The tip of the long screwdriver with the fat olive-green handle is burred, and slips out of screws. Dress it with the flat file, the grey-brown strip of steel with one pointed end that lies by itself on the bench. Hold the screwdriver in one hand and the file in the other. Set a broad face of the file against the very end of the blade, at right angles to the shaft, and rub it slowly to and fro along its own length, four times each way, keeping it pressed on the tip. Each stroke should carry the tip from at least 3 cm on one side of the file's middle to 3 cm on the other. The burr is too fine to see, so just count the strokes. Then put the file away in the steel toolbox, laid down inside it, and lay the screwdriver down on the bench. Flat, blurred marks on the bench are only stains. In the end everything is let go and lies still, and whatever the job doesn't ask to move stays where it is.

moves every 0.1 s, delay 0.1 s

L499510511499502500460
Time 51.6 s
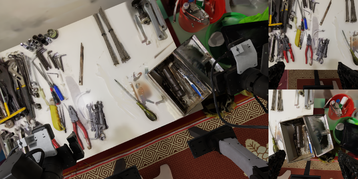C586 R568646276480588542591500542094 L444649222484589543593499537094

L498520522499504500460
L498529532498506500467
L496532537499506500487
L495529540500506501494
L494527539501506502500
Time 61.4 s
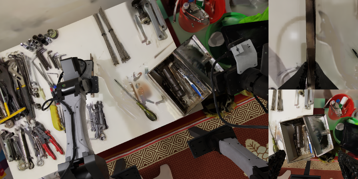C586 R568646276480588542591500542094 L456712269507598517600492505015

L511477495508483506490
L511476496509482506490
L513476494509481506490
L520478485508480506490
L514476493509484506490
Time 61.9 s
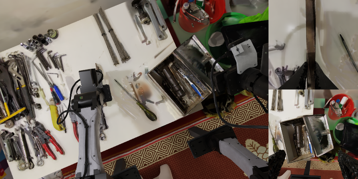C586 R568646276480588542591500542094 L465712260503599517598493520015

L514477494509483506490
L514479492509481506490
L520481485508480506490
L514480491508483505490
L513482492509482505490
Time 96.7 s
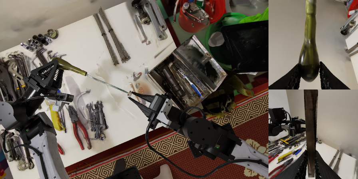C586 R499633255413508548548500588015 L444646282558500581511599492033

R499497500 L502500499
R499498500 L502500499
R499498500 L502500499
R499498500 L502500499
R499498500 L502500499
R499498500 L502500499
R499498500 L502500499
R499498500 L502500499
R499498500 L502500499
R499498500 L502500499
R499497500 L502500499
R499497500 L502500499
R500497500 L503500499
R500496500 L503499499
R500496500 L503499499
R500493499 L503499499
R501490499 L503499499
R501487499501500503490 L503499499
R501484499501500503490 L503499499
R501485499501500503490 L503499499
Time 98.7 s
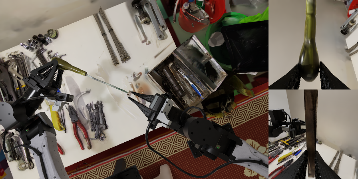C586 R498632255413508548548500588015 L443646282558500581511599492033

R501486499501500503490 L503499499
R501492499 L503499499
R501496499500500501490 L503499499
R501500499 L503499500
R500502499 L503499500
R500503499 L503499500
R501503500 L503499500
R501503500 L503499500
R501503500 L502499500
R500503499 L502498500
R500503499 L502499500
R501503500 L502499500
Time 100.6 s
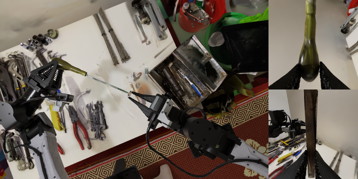C586 R499633255413506548548500588015 L443646282558500581508599494033

R501540499496500492490 L503498499498502497490
R502545498495500491490 L503498499497502496490
R502548498494500490490 L503498499496502495490
R503548499494500489490 L502498499495501494490
R504546499494500489490 L501498500495501493490
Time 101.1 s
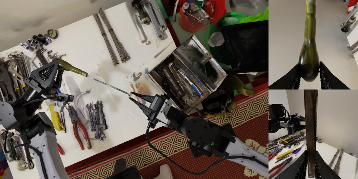C586 R499640255413507548548500588015 L444646282559500581504600498033

R504547498494500489490 L501498500495500493490
R504550497494500488490 L500498500495500493490
R504544497494500489490 L500498501496500494490
R504542497494500489490 L499498501496499495490
R505541498494500489490 L499498501497499495490
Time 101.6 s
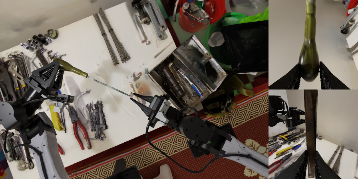C586 R500647255413509548548500588015 L444646282560500580505600496033

R505544498494500488490 L499498501497499495490
R504534498494500489490 L498498501497498496490
R502523498495500491490 L498499502498498497490
R502522498495500491490 L498499502498498498490
R502523499495500491490 L498499502498498498490
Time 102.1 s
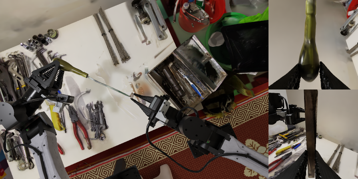C586 R500649254413509548548500588015 L445646282561500580508600495033

R502523499495500491490 L498499502
R502523499495500491490 L498499502
R502523498495500491490 L498499502
R502523498495500491490 L497499501
R502522499495500491490 L497498501
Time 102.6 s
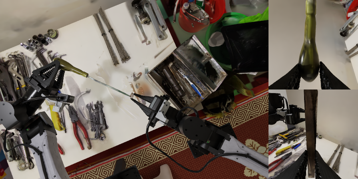C586 R500649254413509548548500588015 L445646282561500579510599492033

R502523499495500491490 L497498501
R502521499495500492490 L497498500
R502518499496500493490 L497497500502498502490
R501514499497500494490 L497497500
R501510499498500496490 L497497500
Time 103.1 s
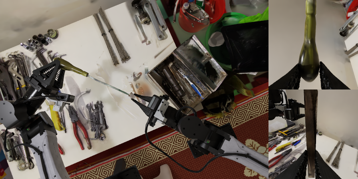C586 R500652254414515548548500588015 L445647282560500580511599492033

R500505500 L498497499
R500502500 L498497499
L498497499
L499497499
L499497499
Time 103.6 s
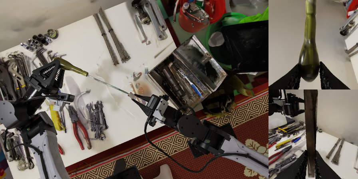C586 R501655254414519548548500588015 L445647282560500580510599492033

L499497499
L499497499
L499497499
L499497499
L499497499
L499497499
L499497499
L499497499
R498483501501500503490 L499498499
R497466502502500505490 L499498499
R496457502503500506490 L499498499
R497453502504500508490 L501498500
R499459501503500507490
R500466501503500506490
R501467501503500505490
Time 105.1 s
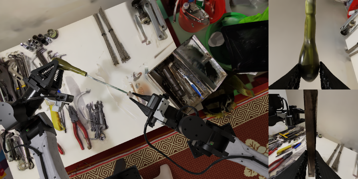C586 R499644255413514548548500588015 L444646282559500581511599492033

R501465500503500506490
R501464500503500506490
R501463500504500507490
R502463500504500507490 L502501500
R502463500504500507490 L502501500
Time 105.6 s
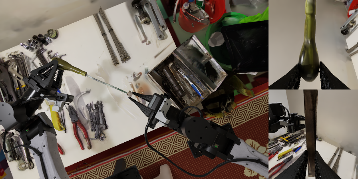C586 R499636255413511548548500588015 L444646282559500581510599493033

R502472500503500506490 L502501500
R502480500503500506490 L502501500
R502488500502500505490 L502501500
R501491500502500504490 L502501500
R501493500502500504490 L502501500
R501492500502500504490
R501492500502500504490 L501501500
R502492500502500504490
R502492500502500504490
R502492500502500504490
R501492500502500504490
R501492500502500504490
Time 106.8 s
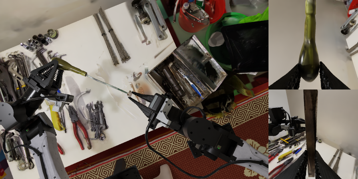C586 R499633255413510548548500588015 L444646282559500581510599494033

R501492499502500504490
R501492499502500504490
R501489499502500504490
R502486500502500504490
R502483500502500504490
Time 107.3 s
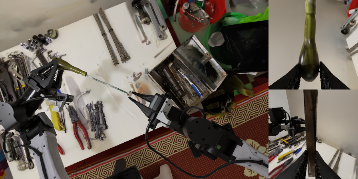C586 R499633255413509548548500588015 L444645282559500581509599494033

R502481499502500505490
R502479498503500505490
R502477499503500505490
R503477499503500505490
R503477500503500505490
R502480499503500505490
R502483499502500505490
R502484498502500504490
R502487499502500504490
R502490499502500503490
R502492500502500503490
R502492499502500503490
R502491499502500503490
R502492499502500503490
R502491499502500503490
R502491499502500503490
R502492499502500503490
R502493500501500503490
R501494500
R501495499
R500496499
R500496500
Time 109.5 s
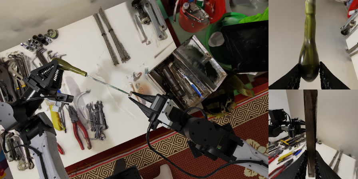C586 R499633255413508548548500588015 L444645282559500581510599493033

R500497500
R500497500
R500497499
R500497500
R500497500
R500497500
R500497499
R500498499
R500498499
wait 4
R500514500499500498490
R500530500498500496490
R499531500498500496490
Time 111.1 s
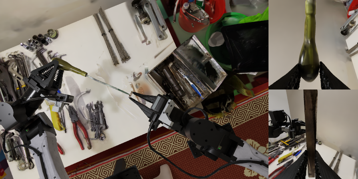C586 R499632255413506548548500588015 L444645282559500581510599493033

R499536500497500494490
R499540501496500492490 L500501500498500497490
R500546501495500490490 L500500500498500497490
R500551501494500488490 L500499500498500497490
R501553500493500487490 L499499500497499496490
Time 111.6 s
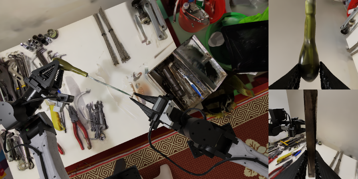C586 R500637254413504548548500588015 L444646282560500580507600495033

R501552499493500487490 L499499501498499497490
R501552498493500487490 L498499501498498498490
R502552498493500487490 L497499501499498498490
R502546499494500488490 L496499501
R502544500494500488490 L495499501
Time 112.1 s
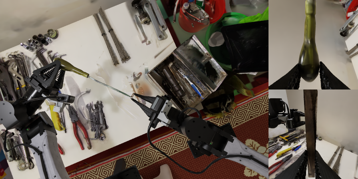C586 R500646254413508548548500587015 L445646282561500579509599493033

R502541499495500488490 L495499501
R502542499495500488490 L494499501501497501490
R501531499495500490490 L494499501501497501490
R500520501496500492490 L494499501501497501490
R499517501497500492490 L494499501501497501490
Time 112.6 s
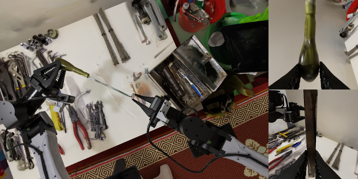C586 R501650254413511548549500587015 L446646282562500579510599492033

R499517501497500492490 L495499501501497501490
R499517500496500492490 L495499501
R499517500496500492490 L496499501
R499518500496500492490 L496499501
R499517501497500492490 L497499501
R500517501497500493490
R501516500497500493490
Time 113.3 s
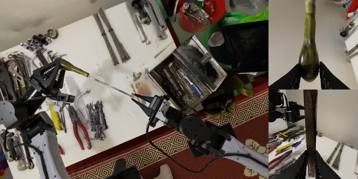C586 R501651254413513548549500587015 L445646282561500579510599492033

R501513499498500494490
R501510499498500496490
R500506500
R500504500
hold
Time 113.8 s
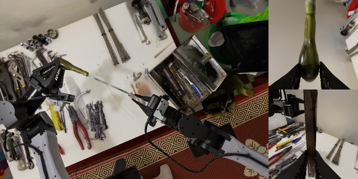C586 R501654254414518548549500587015 L445646282560500580509599493033

hold
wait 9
R498483501502499502490
R497466502503499504490
R496457502503500505490
R498456502503500506490 L502501499
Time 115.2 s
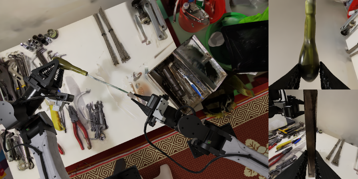C586 R500650254414517548548500587015 L444646282559500580510599493033

R500466501503500504490 L502501499
R500475501502500503490 L502501499
R501475501502500503490
R501473501502500504490
R501471501502500504490
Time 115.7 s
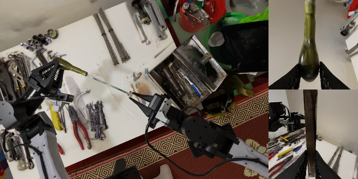C586 R499639255413511548548500587015 L444646282560500580511599492033

R502471500503500504490
R502471500503500504490
R502472500503500504490
R502482501502500503490
R501491501
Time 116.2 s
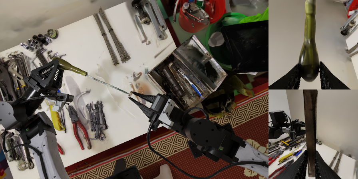C586 R499630255413507548548501588015 L444646282559500580510599493033

R501499501
R501501501501500501490
R501504501
R501506501
R501506501
R501505501
R501503501
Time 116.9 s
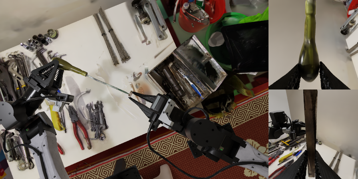C586 R499630255413508548548501588015 L444646282559500581509599494033

R501502501
hold
R501498500 L502499500
R501497500 L502499500
R501497500 L502499500
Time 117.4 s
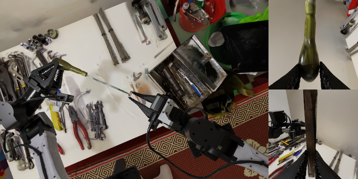C586 R499631255413507548548501588015 L444646282559500581509599494033

R501497499 L502499500
L502499500
L502499500
L502499500
hold
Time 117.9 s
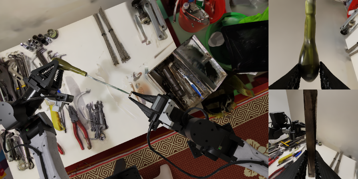C586 R499631255413506548548500588015 L444646282559500581510599493033

L502499500
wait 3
R500516500498500497490
R500532500497500494490
R499531500497500495490
R499529500498500495490 L498499501
R499522501498500497490 L498499501
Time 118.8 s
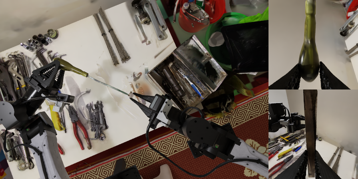C586 R500639254413511548548500588015 L445646282560500580510599493033

R500523501498500497490 L497499501
R500524500498500497490 L497499501
R500523499 L497499501
R500520500499500498490 L497499501
R501518500499500498490 L498499500
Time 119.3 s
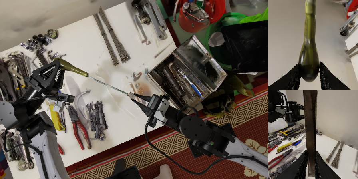C586 R500649254414517547548500588015 L445646282560500580510599493033

R501516500499500498490 L498499500
R500511500 L498499500
R500511500 L498499500
R500509500499500499490 L498499500
R500510500
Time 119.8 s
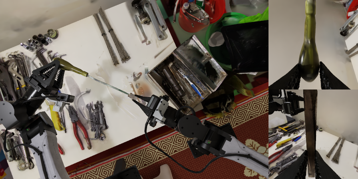C586 R501655254414520547548500588015 L445646282560500580510599493033

R500505500
R498497501
R497488502501500502490
R497487502
R497488502
R497488501
R497487501
R497487502
R497488502
R497488502
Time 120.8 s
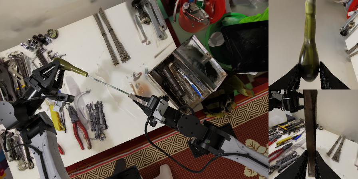C586 R501657253414521547548500588015 L445646282560500580510599493033

R498492501
R499497501
R499502501
R499503501
R499503501
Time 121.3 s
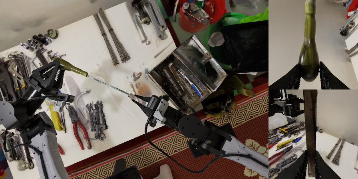C586 R501654254414519547548500588014 L445646282560500580510599493033

R500502500
hold
hold
R500502500
hold
R500502500
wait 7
R499485501501501502490
R497468502502501504490
R497460503503501506490
R498459503503501507490
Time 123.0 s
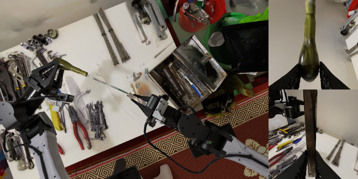C586 R500649254413517547548500588014 L444646282559500580510599493033

R500470502502501505490
R501477501501501503490
R501479501501501502490
R501478501501501503490
R502477501501501503490
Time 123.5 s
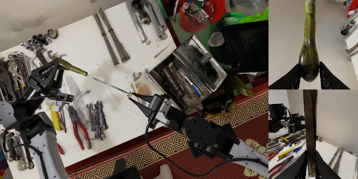C586 R499637255412510547548500588014 L444646282559500581510599493033

R502477501502501504490
R502476501502501504490
R502476500502501504490
R502484501501501503490
R502492501
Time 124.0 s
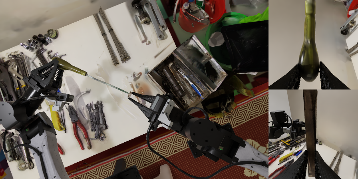C586 R499629254412507547547500588014 L444646282559500581510599493033

R502501501 L502501499
R501504501500501501490
R501507501
R501509501
R501509502
R502508502
R502506502
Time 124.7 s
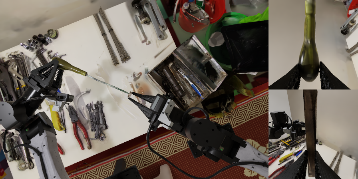C586 R499630254412508547547500588014 L444646282559500581509599494033

R501505501
R501505501
R501505501
R502504502 L502501500
L502501500
R501498500 L502501500
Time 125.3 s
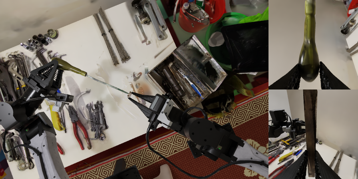C586 R499632255412508547548500588014 L444646282559500581509599494033

R501497499 L502501500
R501498500 L502501500
L502501500
L502501500
L502501500
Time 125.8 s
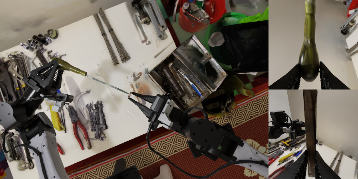C586 R499631254412506547548500588014 L444646282559500581510599493033

L502500500
L502500500
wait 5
R500516500499500497490
R500531500497500495490
R500530500498500495490
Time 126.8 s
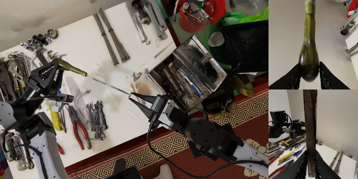C586 R499633254412507547548500588014 L444646282560500580510599493033

R499527500498500496490
R499521500499500497490 L498500501
R499523500499500497490 L498500501
R500524500498500497490 L498501501
R500523500498500497490 L498501501
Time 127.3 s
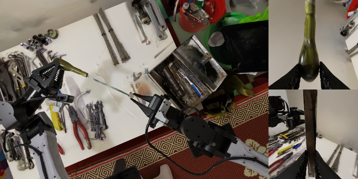C586 R500643254413513548548500588014 L445646282560500580509599493033

R500522500498499497490 L498500501
R500521499498499497490 L497500501
R500521499498499497490 L498501501
R499515498 L498501501
R499513498 L497500501
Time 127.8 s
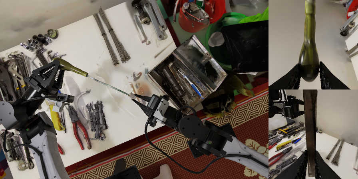C586 R501653254414519548548500588014 L445646282560500580510599493033

R499511498499499498490 L497500501
R499512498 L497500501
R499507499 L498500500
R498499500500499500490 L498500500
R497489501501499502490 L498501500
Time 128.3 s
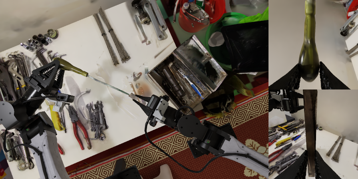C586 R501657254414521547548500587014 L445646282560500580510599493033

R496488501 L498501500
R496489500 L498500500
R496489499 L498500500
R496488500 L498500500
R496489500 L498501500
R496489500 L498501500
R496489500 L498500500
R497490500 L498500500
R497494500
R498499499 L498501500
